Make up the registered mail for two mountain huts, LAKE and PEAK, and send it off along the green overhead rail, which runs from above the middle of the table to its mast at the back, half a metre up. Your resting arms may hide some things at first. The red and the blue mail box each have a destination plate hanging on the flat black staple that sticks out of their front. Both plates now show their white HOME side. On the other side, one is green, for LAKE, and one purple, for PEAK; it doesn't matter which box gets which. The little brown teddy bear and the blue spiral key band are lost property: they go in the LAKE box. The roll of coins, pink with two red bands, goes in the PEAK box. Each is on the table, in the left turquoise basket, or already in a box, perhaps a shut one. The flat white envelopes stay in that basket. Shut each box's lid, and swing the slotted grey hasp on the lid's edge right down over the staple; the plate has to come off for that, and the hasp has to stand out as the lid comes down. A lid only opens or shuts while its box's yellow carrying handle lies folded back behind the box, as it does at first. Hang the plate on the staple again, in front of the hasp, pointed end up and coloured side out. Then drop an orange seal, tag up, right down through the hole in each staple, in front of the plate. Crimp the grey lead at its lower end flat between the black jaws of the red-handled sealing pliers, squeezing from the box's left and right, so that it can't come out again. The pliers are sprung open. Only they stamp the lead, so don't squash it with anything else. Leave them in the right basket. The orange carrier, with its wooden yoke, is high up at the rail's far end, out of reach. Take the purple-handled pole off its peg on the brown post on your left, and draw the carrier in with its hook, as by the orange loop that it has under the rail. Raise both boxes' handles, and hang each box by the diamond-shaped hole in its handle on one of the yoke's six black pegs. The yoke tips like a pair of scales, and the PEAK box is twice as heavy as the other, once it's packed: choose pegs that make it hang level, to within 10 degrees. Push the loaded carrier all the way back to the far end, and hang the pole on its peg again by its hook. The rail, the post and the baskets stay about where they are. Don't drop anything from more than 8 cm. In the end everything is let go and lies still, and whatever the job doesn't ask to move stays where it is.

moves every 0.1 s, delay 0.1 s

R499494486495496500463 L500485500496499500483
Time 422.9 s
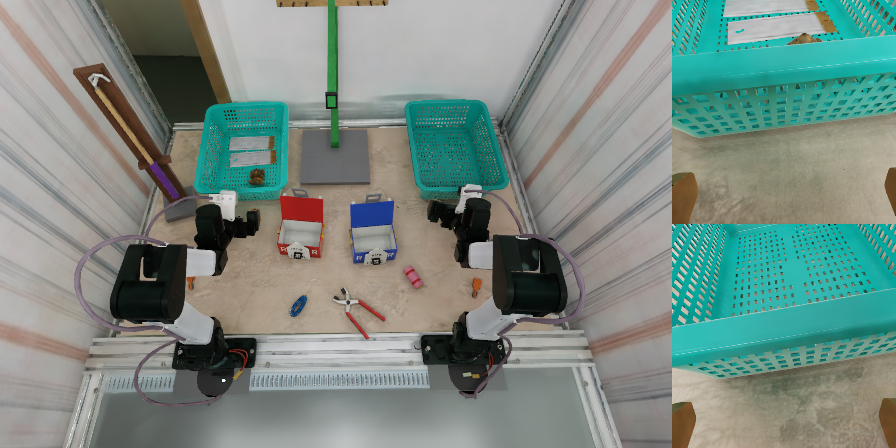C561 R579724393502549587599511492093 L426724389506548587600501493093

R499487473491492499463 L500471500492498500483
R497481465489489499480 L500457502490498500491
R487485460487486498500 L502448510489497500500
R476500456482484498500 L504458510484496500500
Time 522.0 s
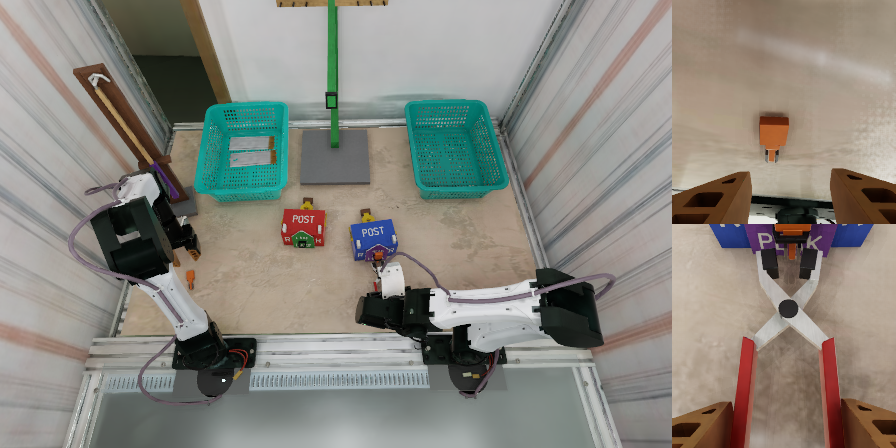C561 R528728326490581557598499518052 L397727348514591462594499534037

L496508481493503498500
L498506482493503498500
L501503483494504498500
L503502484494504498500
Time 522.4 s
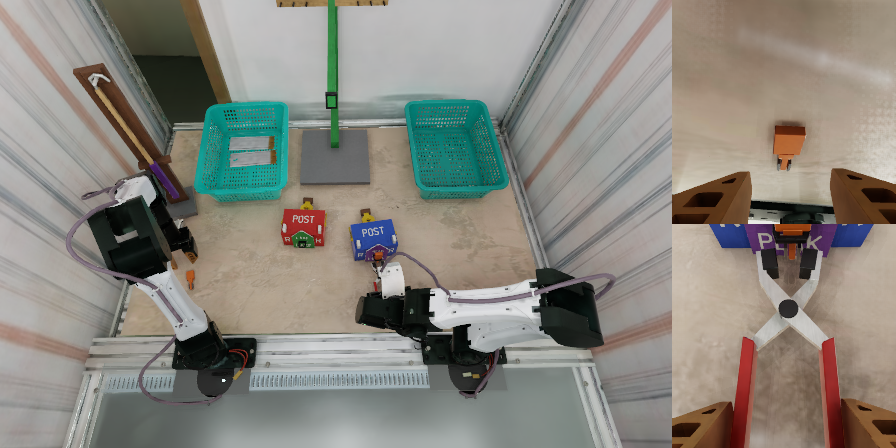C561 R528728326490581557598499518052 L395729347515591462594500535037

L504501484493504498500
L504501483493504498500
L504501483493504498500
L504500485494504498500
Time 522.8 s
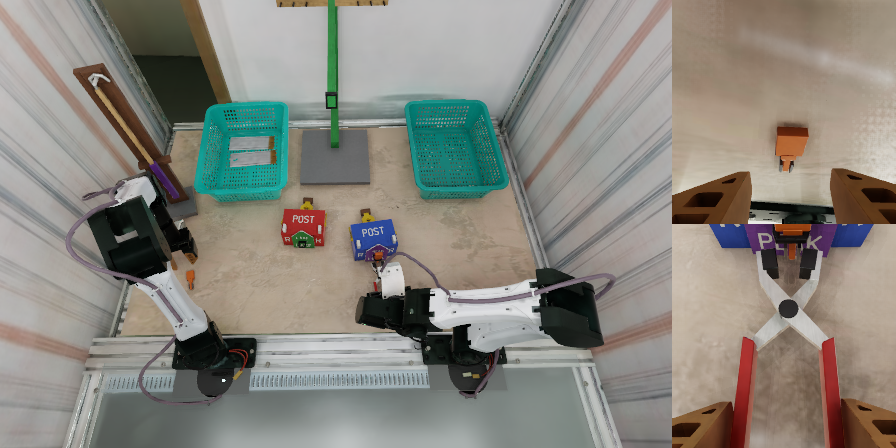C561 R528728326490581557598499518052 L395730345514590460594500533037

L503498490496503499500
L503497493497501499500
L503497494497501499500
L503497495
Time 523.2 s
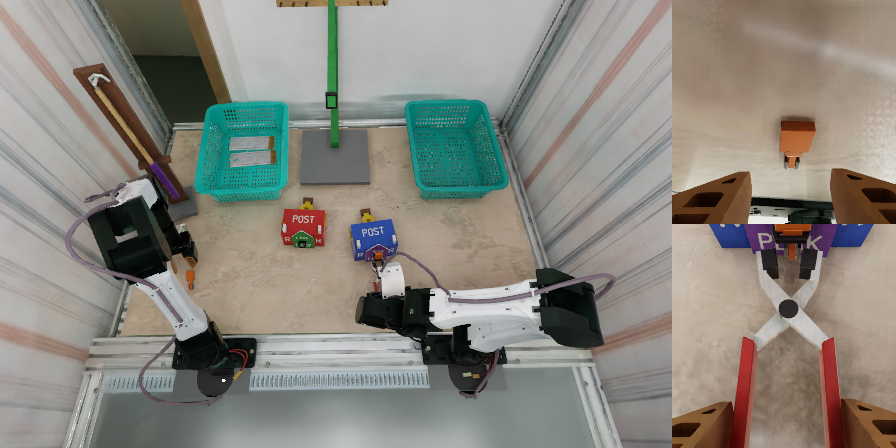C561 R528728326490581557598499518052 L395730344514589458595500532037

L503498497
L502498498
hold
hold
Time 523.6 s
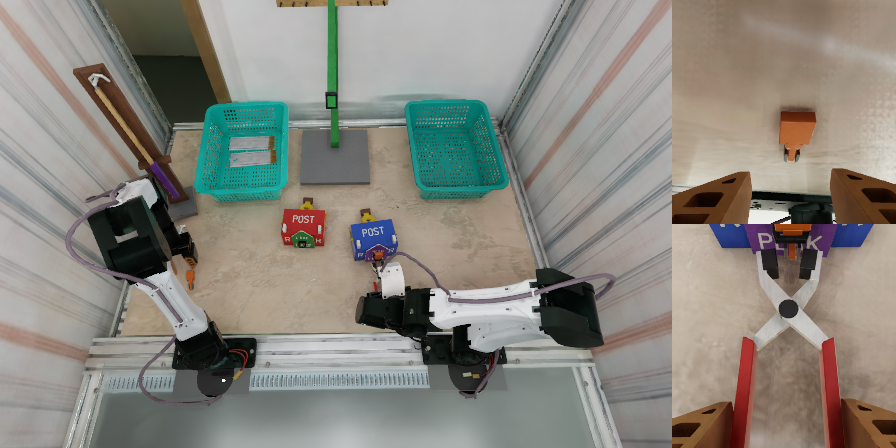C561 R528728326490581557598499518052 L396729343514589456595500532037

hold
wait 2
R501503503 L502507500501503500500
R501505505 L503512499501505500500
R500507506 L503516499501507500500
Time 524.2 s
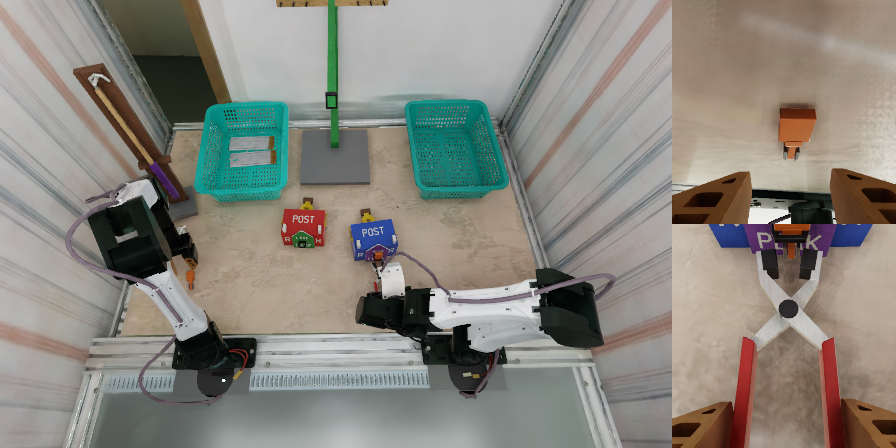C561 R529729327491581557599499516052 L397730340515587453595499530037

R497504505 L500513505503506501500
R495503505 L498514509505505502500
R495502505 L497514510505504502500
R495503506 L497516509504504502500
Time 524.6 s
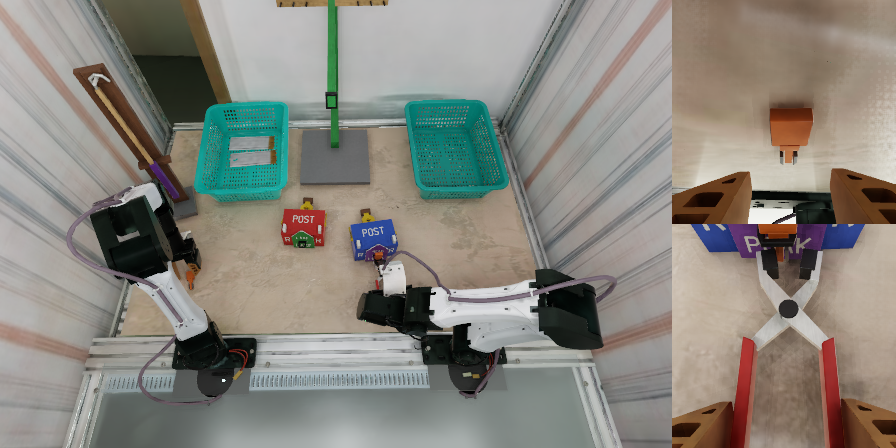C561 R529730328491581558599499515052 L398732340514587453597499526037

R495503504 L497514509504503502500
R494503505 L497515509504503502500
R494503507 L497515509504502502500
R494503508 L497515509504502502500
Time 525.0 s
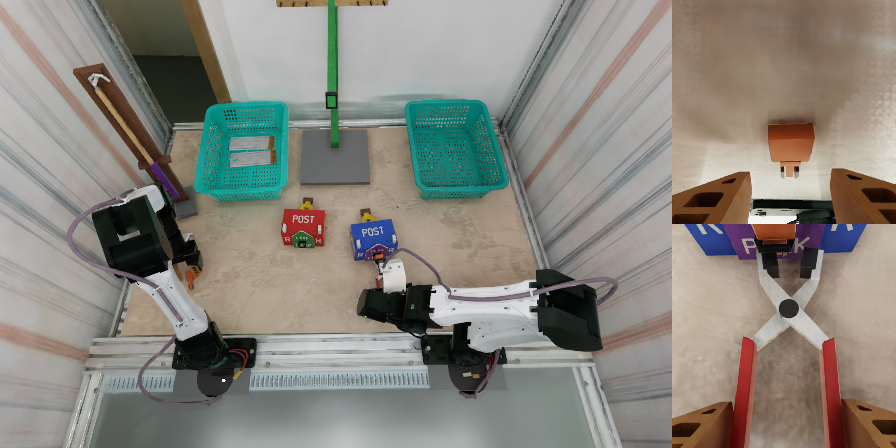C561 R529730330491582557599499516052 L398735340513587453597499525037

R494502506 L498512509504502502500
R493502503 L498510509504501502500
R493502502 L498508509504501501500
R493502502 L497508509503501501500
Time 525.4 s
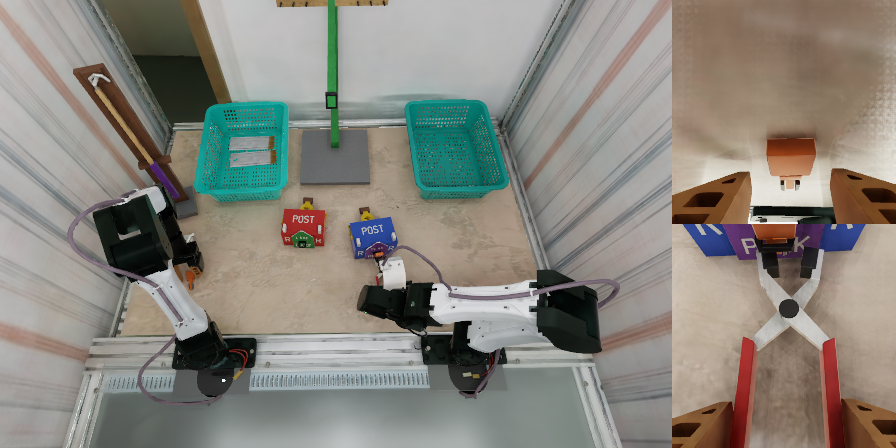C561 R529730330492581557599499516052 L398736340512587453597500524037

R493502502 L498507509503501501500
R494502502 L498507509503501501500
R495500501 L498505508503501501500
R496500500 L498503507503501501500
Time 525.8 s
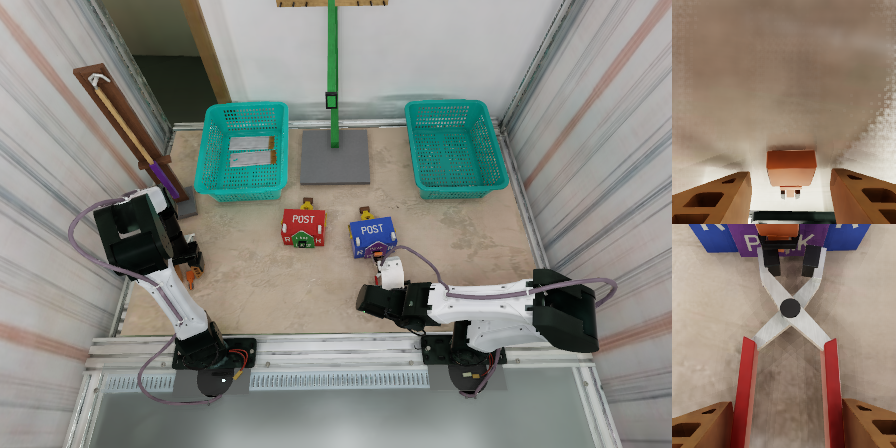C561 R528731331491581557598499518052 L397737341512588454597500524037

R498500500 L498502505
L499501503
L499501503
L499501503
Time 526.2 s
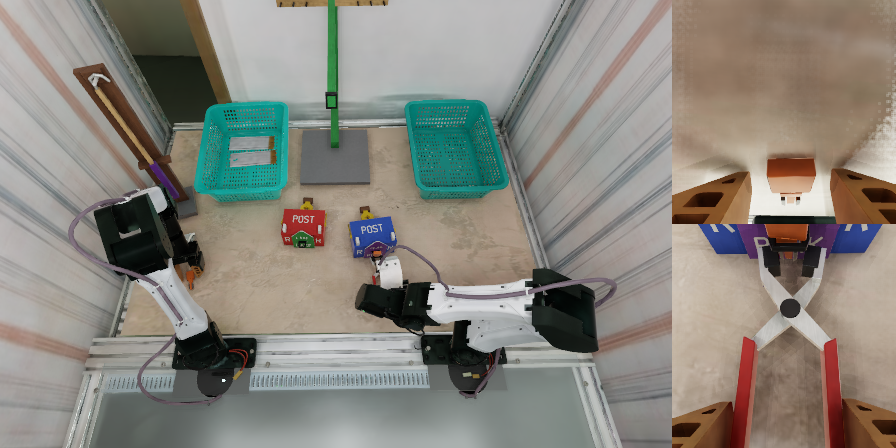C561 R527730331489581558598501518052 L397737341511588454597500524037

R503501499 L499501503
R503501499 L499501503
R503501499 L499501503
R503501499 L499501503
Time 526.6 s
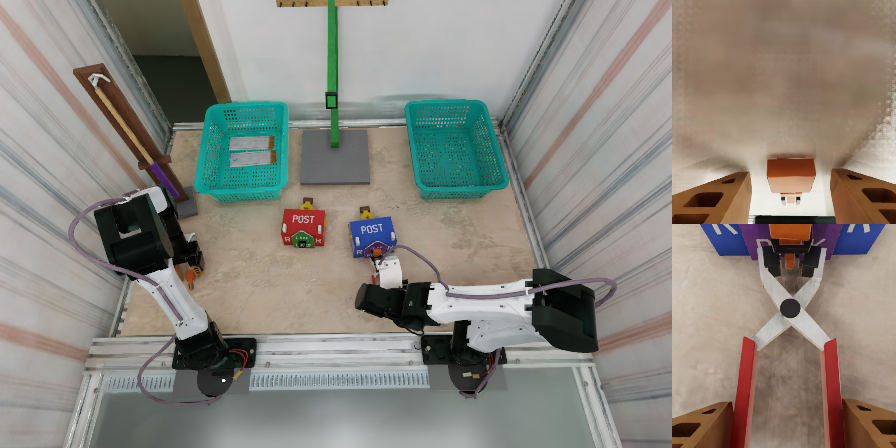C561 R527730331489581558598501518052 L397737341511588454597500523037

R503501499 L499501503
R503501499 L499501503
R503501499 L499501503
R503501499 L499501503
L499501503
L499501503
L499501503
L499501502
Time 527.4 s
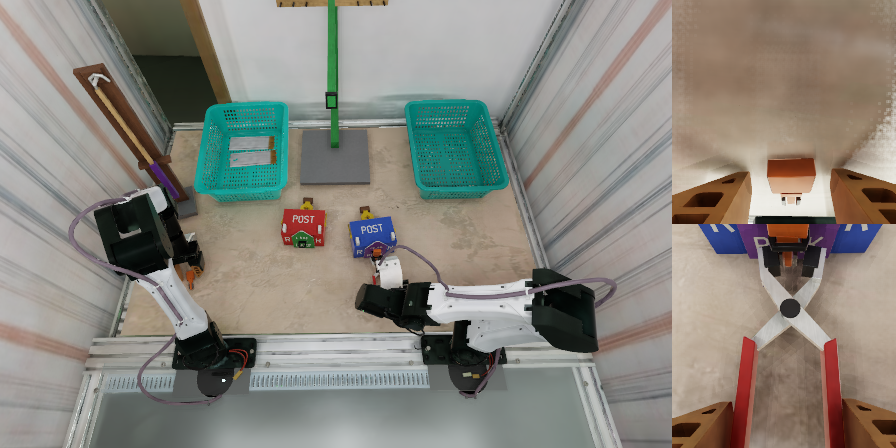C561 R527731331489581557598500518052 L397737341511588455597500523037

hold
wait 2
R499501501 L500501501500500500495
R498502501 L500501501500500500495
R498502503 L500500501500500500490
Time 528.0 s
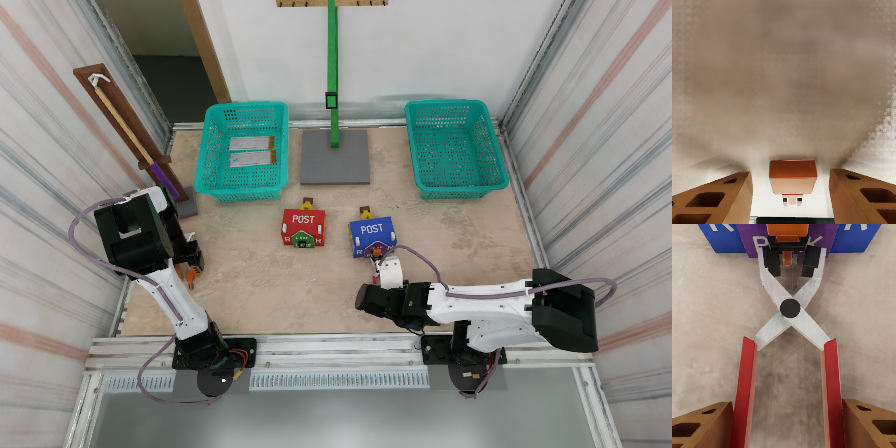C561 R527731331490581557598499518052 L397737342510589455597500523034

R498502504 L501500499500499500490
R498501506 L502500498500499500490
R497501507 L502501497499499500490
R497500506 L502500497499499500490
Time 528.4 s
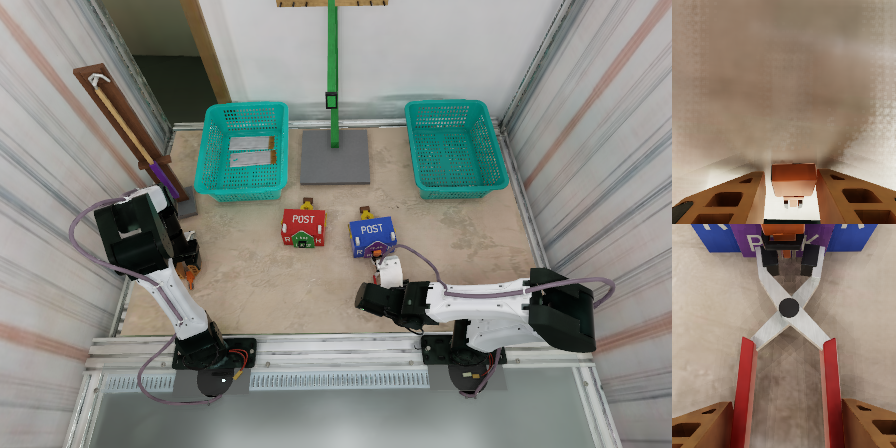C561 R528731332492582557599499517052 L397737343510589456597500523020

R495500503 L502500497499499499490
R493499502 L507486497501501502491
R493499502 L511473498503503505495
R493499502 L512468498503503505495
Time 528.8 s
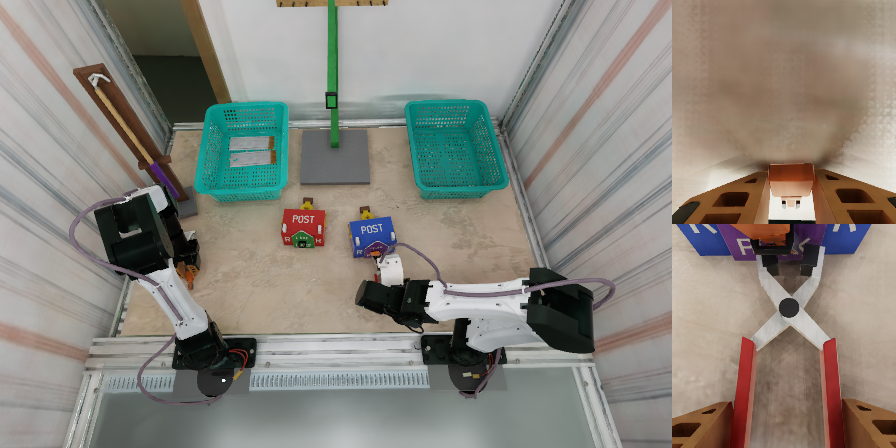C561 R528732332492582557599498517052 L398736345507591458598501519019

R493499501 L520467496506505510495
R495499501 L525471492507506514505
R497499501 L532475489509508517500
L532479489511507518500
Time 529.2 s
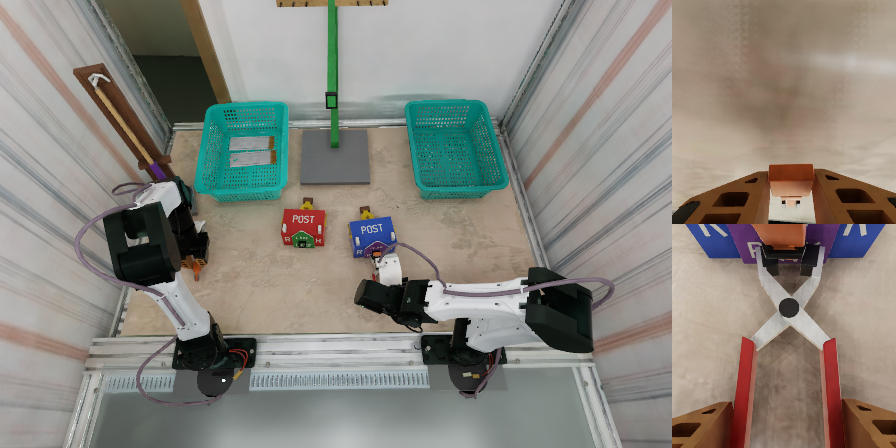C561 R527731333490581557598499518052 L408730347492595469599511506019

L528481491514505518500
L525482493516504518500
L524483494518503517500
L523483496520502516500
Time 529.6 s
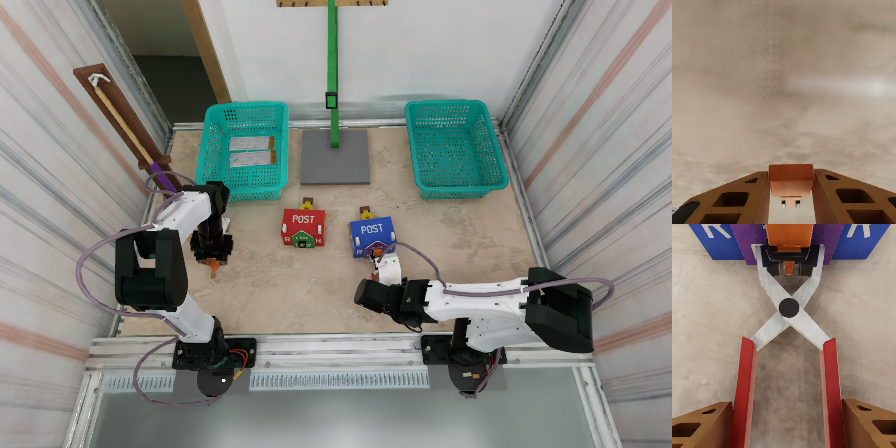C561 R527731333490581557598499518052 L420726348475596488597524497019

L522483497522502514500
L521483498523501513500
L521483500525501511500
L521483501526500509500
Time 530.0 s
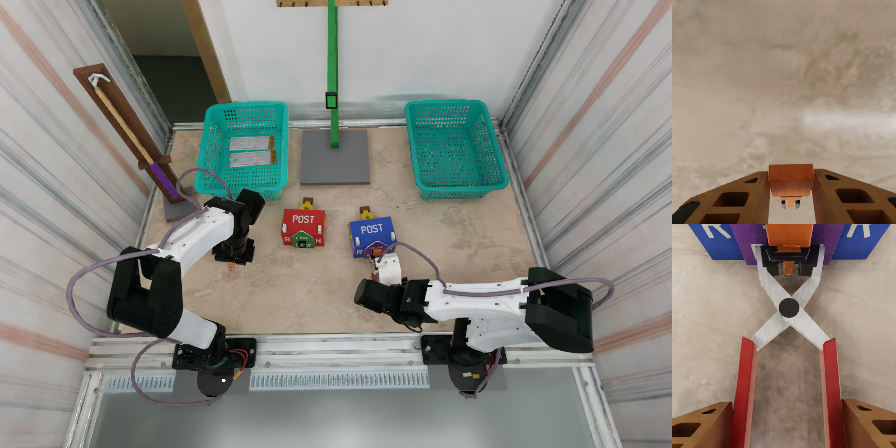C561 R527731333490581557598499518052 L431724349467594509594533493019

L520483502528499507500
L520482504529499504500
L520481506530499502500
L520481507531499500500
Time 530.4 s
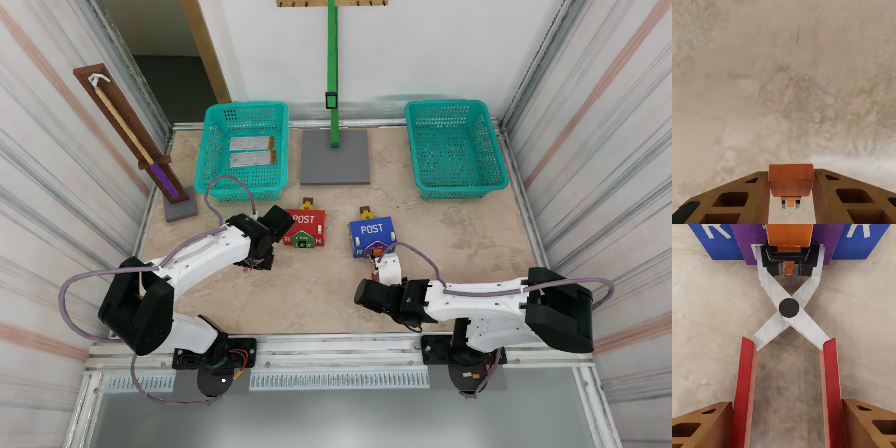C561 R527731333490581557598499518052 L442721349466588533592538493019

L521480508531499498500
L521480509531499495500
L522479512531499492500
L522480514531499490500
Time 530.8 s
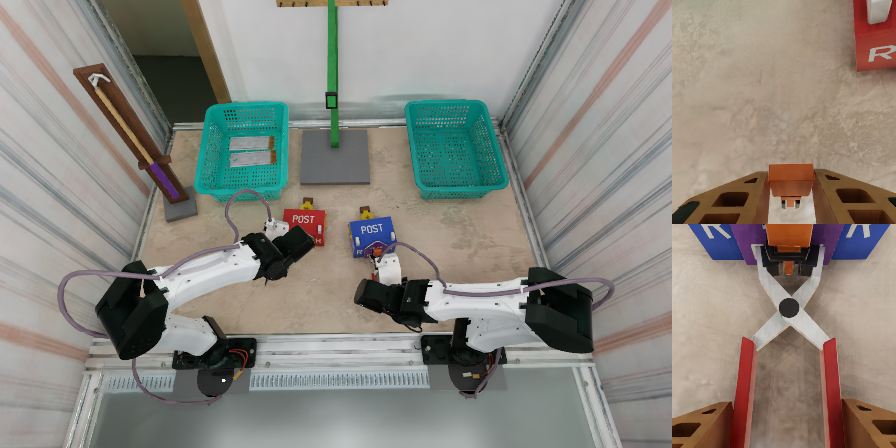C561 R527731333490581557598499518052 L453719350472578556593536495019

L523481517530500487500
L525482519529500484500
L515483516523498487500
L516481516521499485500
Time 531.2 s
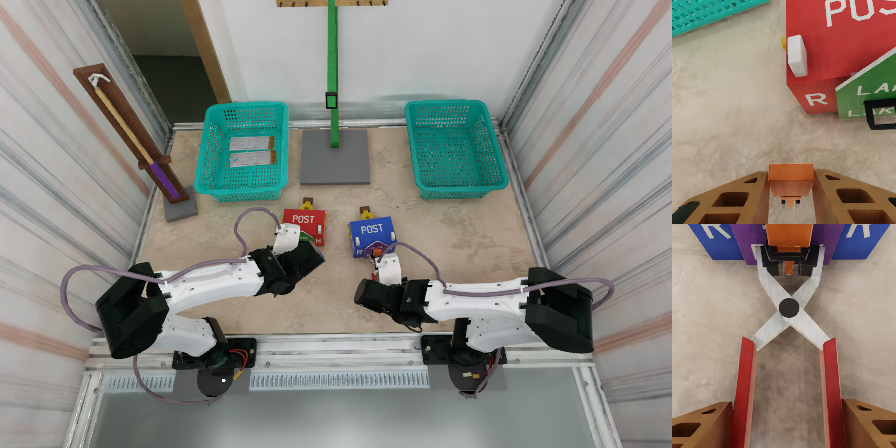C561 R527731333490581557598499518052 L463718354485566574597525498019

L515482515519499486500
L514485513518500486500
L509485511515499490500
L507485510513499491500
